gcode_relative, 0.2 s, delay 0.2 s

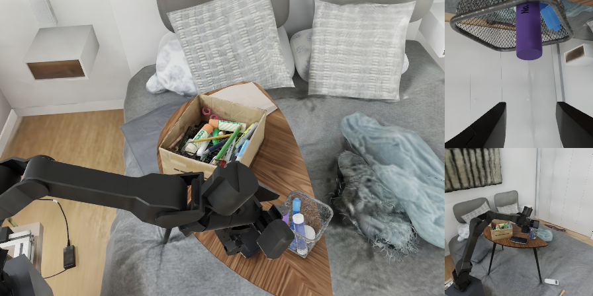R 549 -212 190, 87 -1 -48, 2 100 3, 30. Camera 243 -529 799, 34 59 -73, 86 -51 -1

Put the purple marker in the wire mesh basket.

M2
